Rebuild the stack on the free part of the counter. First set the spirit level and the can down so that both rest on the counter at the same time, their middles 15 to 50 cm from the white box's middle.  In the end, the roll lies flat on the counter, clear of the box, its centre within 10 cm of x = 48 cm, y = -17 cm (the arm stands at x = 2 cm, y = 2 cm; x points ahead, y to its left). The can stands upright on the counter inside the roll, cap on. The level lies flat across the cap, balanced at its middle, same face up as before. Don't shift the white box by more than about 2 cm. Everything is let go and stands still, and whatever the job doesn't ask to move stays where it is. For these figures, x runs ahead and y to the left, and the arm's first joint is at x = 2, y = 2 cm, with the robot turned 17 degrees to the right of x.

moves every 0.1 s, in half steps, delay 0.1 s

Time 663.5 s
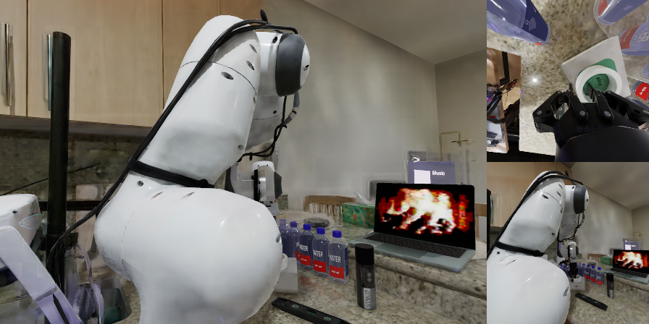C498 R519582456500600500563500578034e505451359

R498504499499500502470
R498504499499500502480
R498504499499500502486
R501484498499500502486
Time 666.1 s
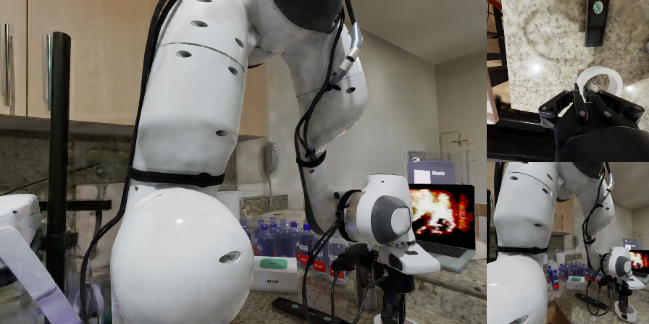C498 R578594377500600500565500576013e512444334

R511518500500494500490
R513508498500494500490
R515502499
R515498501
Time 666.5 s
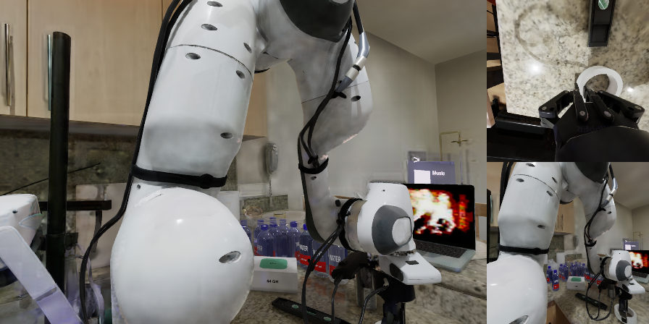C498 R578598377499600500565500576013e515445335

R515496501
R513496500
R511496500
R510498497
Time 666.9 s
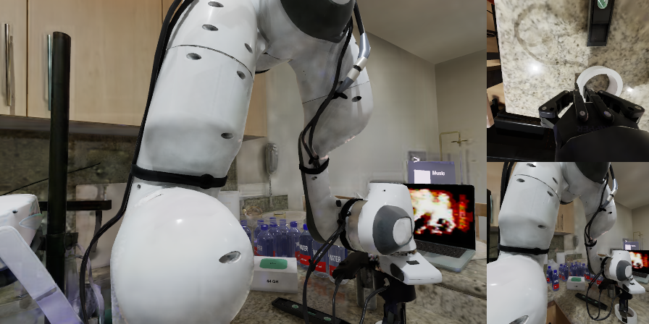C498 R578598377500600500565500576013e515445336

R508498496
R503500497
hold
hold
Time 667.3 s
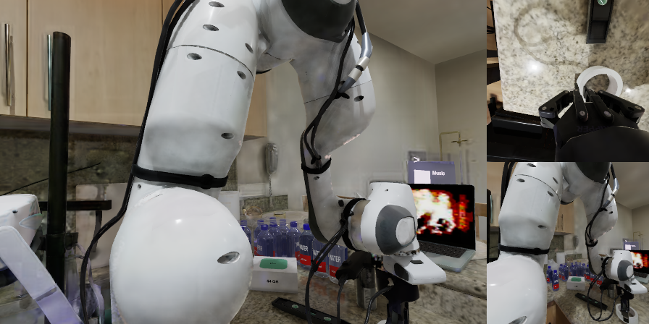C498 R580598377500600500563500578013e516445335

R496498501
R497498501
R497498501
R496498501
R496498501
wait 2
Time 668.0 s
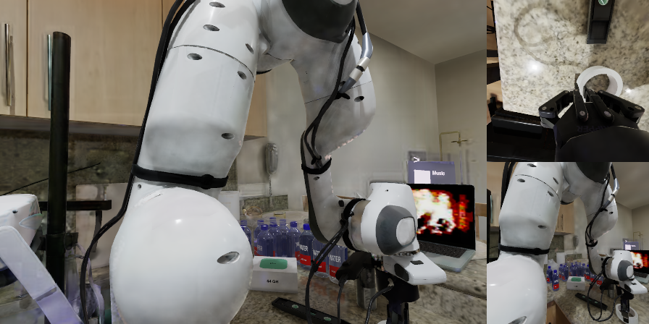C498 R579598377500600500563500578013e516446335

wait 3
R500504500
R500508500
R500508500
R500508500
R500508500500500500527
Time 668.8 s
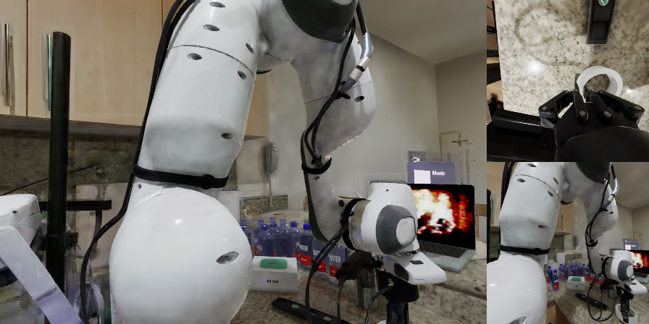C498 R579598377500600500563500578013e516446335

R500508500500500500527
R500508500500500500527
R502506501501500498517
R502482501501500498509
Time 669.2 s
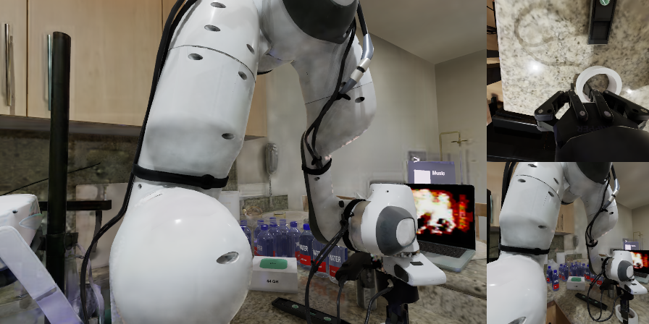C498 R579598377499600500563501578036e516446335

R503460503
R504410506
R500366506
R496330522500502500513
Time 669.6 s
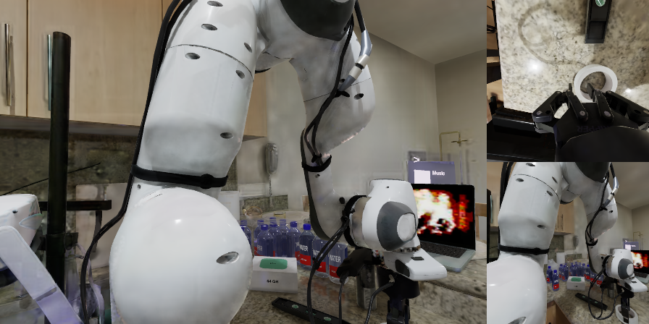C498 R581594378500600499563501578041e513444334

R494310536502500501513
R493316563504500501523
R493330585504500501514
R496360613503500503527
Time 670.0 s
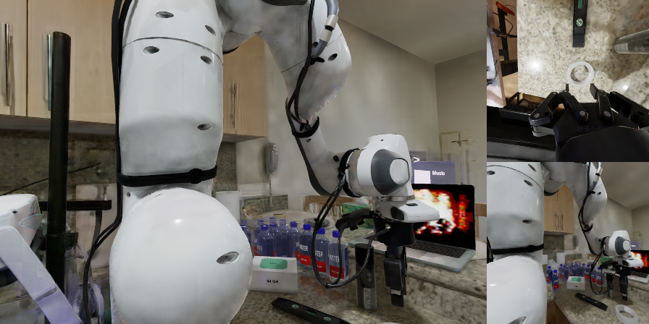C498 R583569383502600498563500578058e500439330

R501384634502502505518
R507416655504504506511
R515440669504504508500
R521476673502504507500
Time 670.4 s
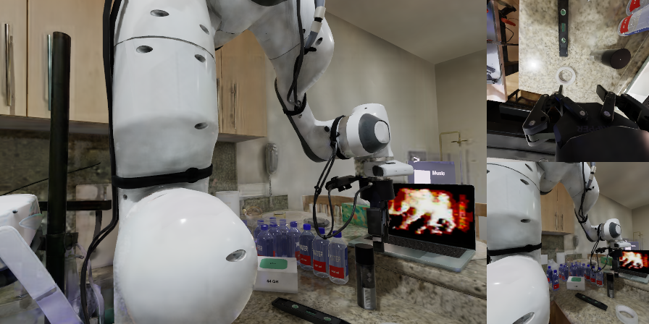C498 R585548404503600500562498579081e499439332

R528504673499504508500
R524532636499504508500
R520550600498504506500
R513540558498504506500
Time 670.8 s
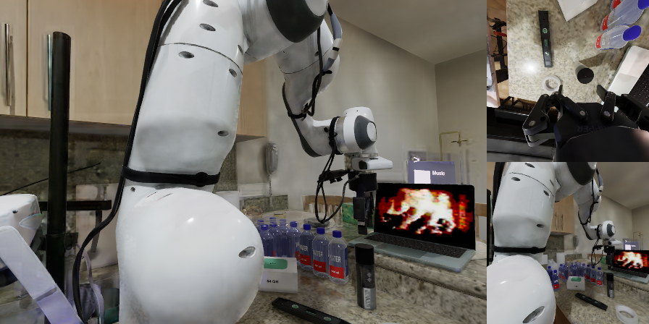C498 R588549423502600501562498578082e508443339

R506522532
R500504519
R493494513
R490492509
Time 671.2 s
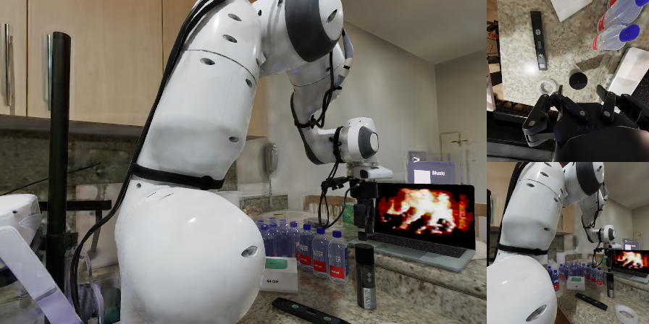C498 R590553428500600500563500578082e513447344

R489494507
R492498504
R496502501
hold
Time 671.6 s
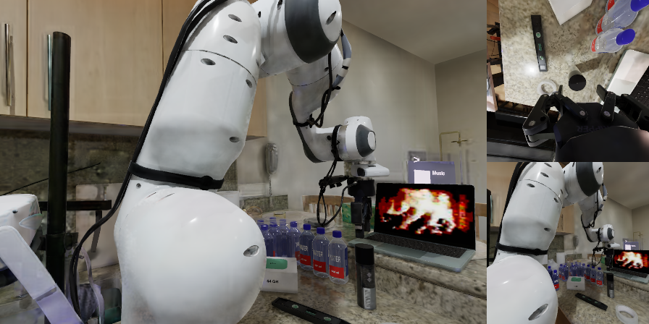C498 R589552429500600500563500577082e513447344

R501502496
R501502496
hold
hold
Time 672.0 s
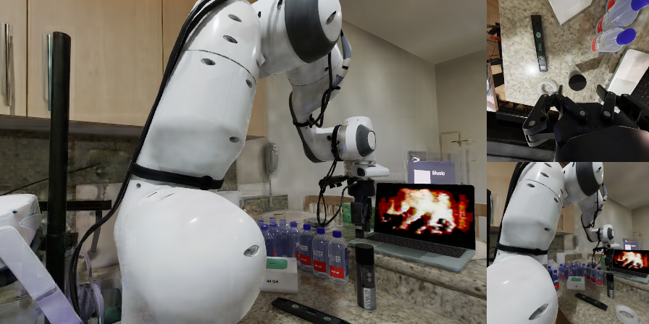C498 R589552429500600500564500577082e513447344

hold
hold
R498524499
R498544499
R500562500
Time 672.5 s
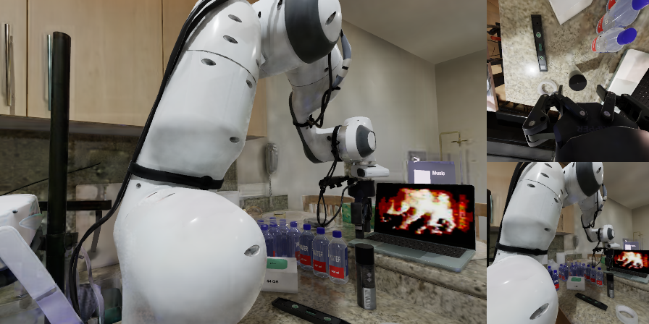C498 R589554428499600499563502577082e514448345

R504572501
R505564504
R505552504
R504536506504500495500
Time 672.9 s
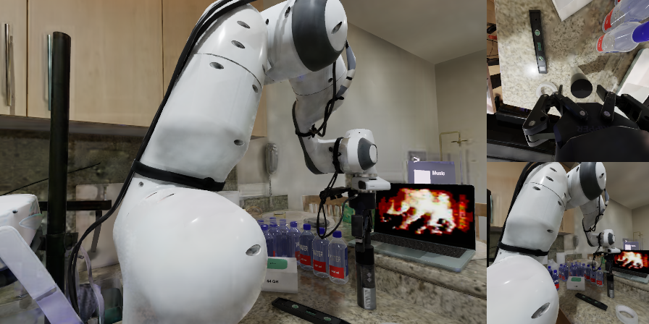C498 R588563428497600498563503578082e516449346

R504524506504500495500
R504514506504500495500
R505508504504500495500
R505504504504500495500
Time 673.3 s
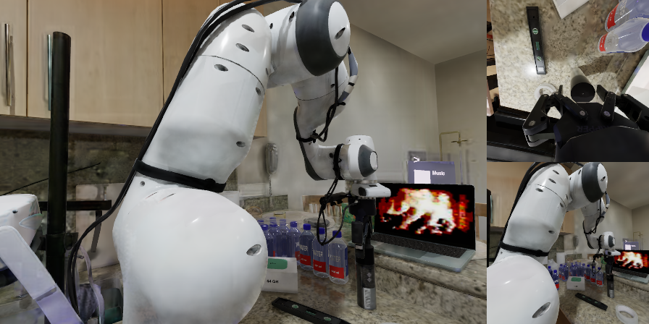C498 R588566428497600498563503578082e517450347

R505504504504502495500
R505504504504502495460
R505504504504500495460
R504504501504500495460
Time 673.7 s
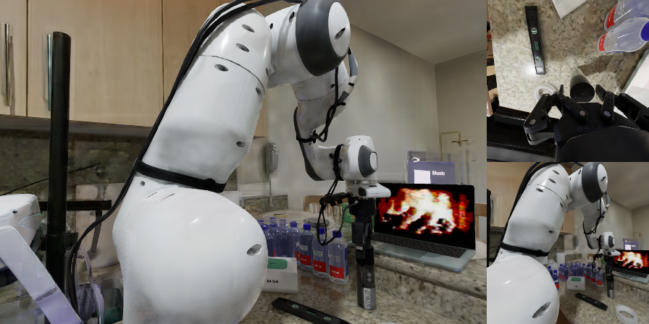C498 R589567428498600499563502578073e517451347

R502502501503500497460
R501500498501500498460
R499498497500500500460
R498480495500500500460
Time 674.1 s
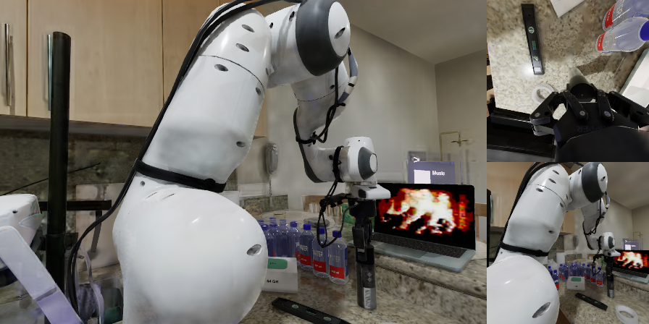C498 R589567429500600500563500578051e517450347

R498464493500500500460
R496440463
R492422432
R486418391
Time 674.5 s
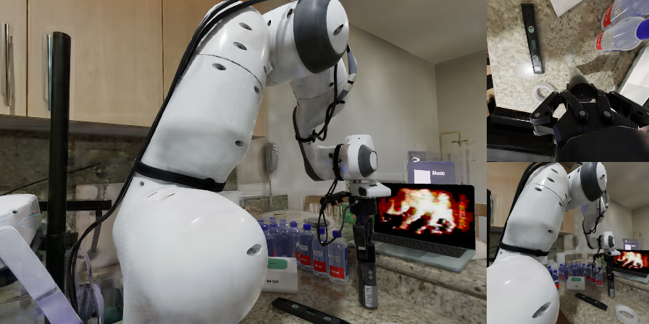C498 R590565428501600500563499577051e516449346

R477420360
R471434343500496506490
R466448337502496507490
R462468344502496507490
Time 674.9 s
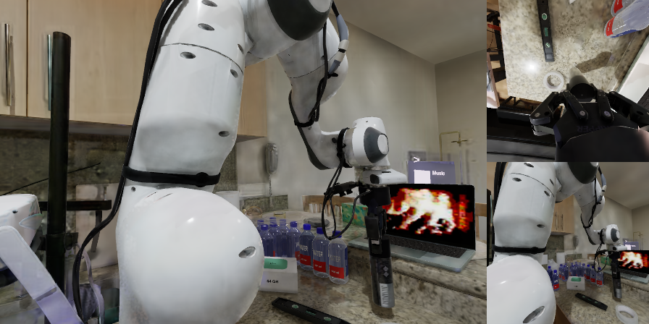C498 R591556409503600499565499576051e507442337

R461486353502496507490
R466504392504494506490
R473516431505494504490
R482512472508494503490
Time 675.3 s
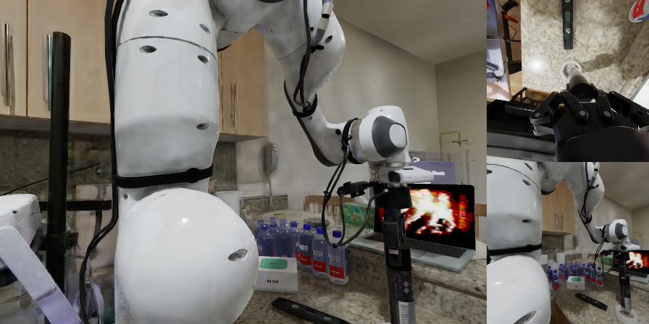C498 R588555387501600497565502576051e498438329

R489504496508494503490
R495492507508496503490
R499486508506496500490
R501484509506496500490
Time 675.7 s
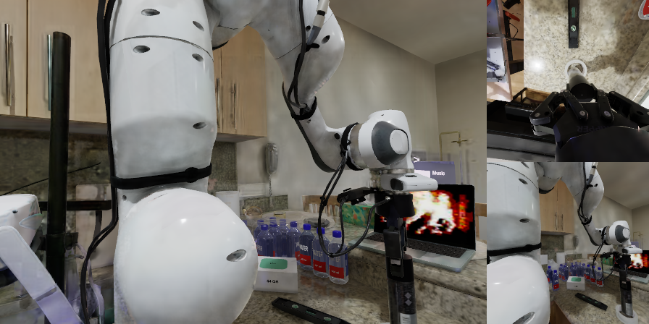C498 R586559384500600497565502576051e496438328

R501484509506496502490
R500486506506496502490
R501488504
R499494502
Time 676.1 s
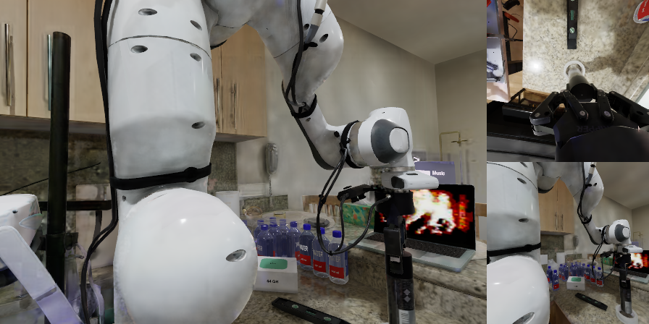C498 R586557385500600500564500577051e495438328

hold
hold
hold
hold
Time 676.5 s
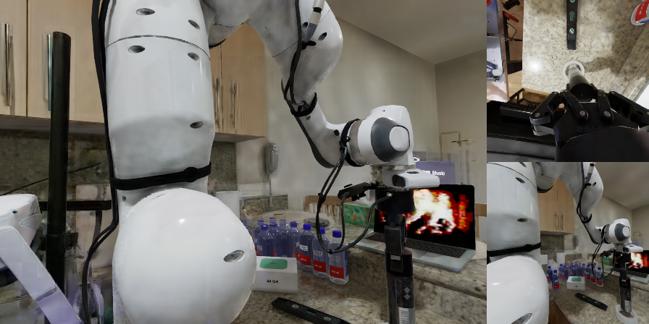C498 R586556386501600501563499578051e495437327

hold
hold
hold
hold
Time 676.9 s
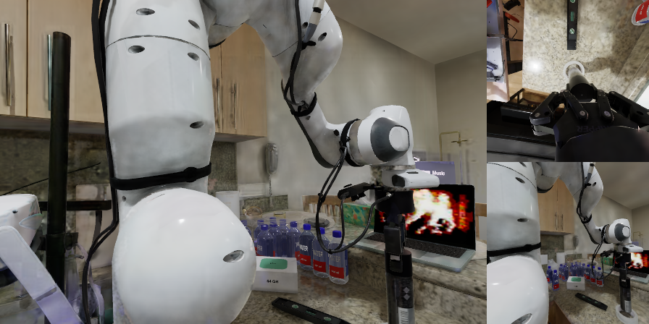C498 R586556385500600500563500578051e495437327

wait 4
R502516501
R502532501
R502546501
R504554501
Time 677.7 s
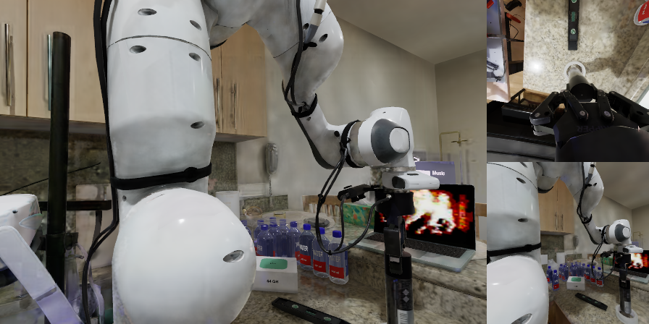C498 R585558385499600500563501578051e496438328

R506552502
R508544503
R508534503
R508526501502500494490
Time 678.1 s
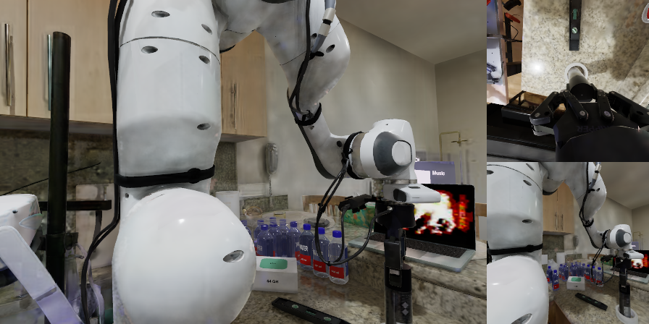C498 R585564385497600499563502578051e499439329

R508518501500500494490
R506512500500500494490
R506508500500500494490
R508506501501500492490
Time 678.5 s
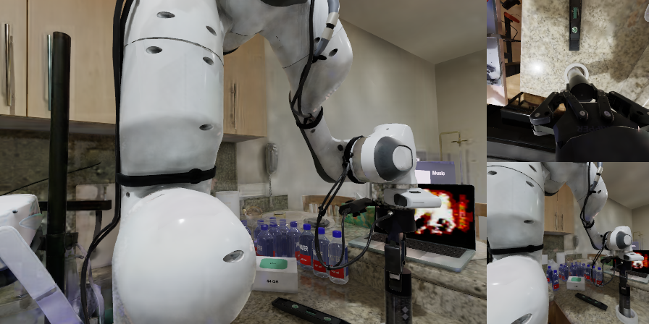C498 R585566385497600499563503578051e501439330

R508506501501500492527
R506508500501500492527
R503508497500500494527
R501506496499500497520
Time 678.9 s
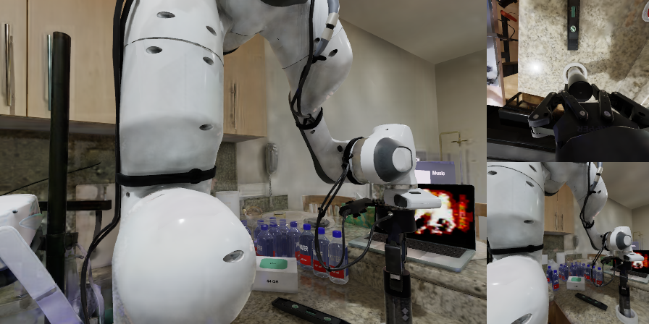C498 R586567386499600501563500578063e501439330

R499482496499500497511
R499460497
R498436499
R494418500
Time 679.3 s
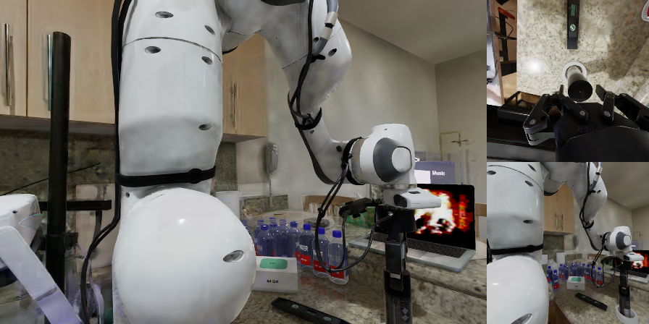C498 R586565386501600501563499578078e499439330

R470434513
R447458530
R412502556498502506500
R385538572497502508500
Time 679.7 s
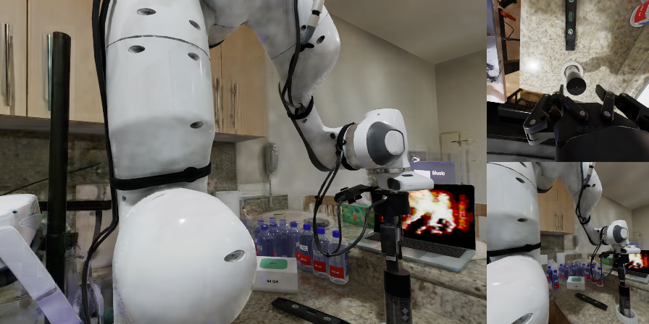C498 R584558388503600501562498578078e494437328

R368566579498502506493
R369580583499502504493
R376590581501504503493
R385598580
